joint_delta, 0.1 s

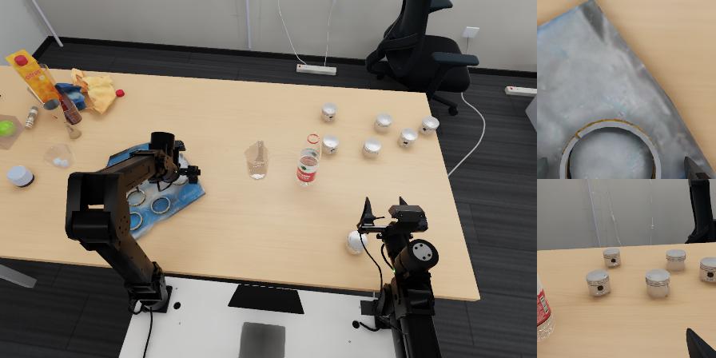R joints 2 1 0 3 -7 5, 246 -281 153, 99 13 -3, 12 -99 -10, 87. L joints 3 93 53 -21 0 0, 369 320 25, 44 2 -90, 5 -100 0, 78. Camera -158 1 867, 54 3 -84, 6 -100 1

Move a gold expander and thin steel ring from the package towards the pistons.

L500502500501500500489
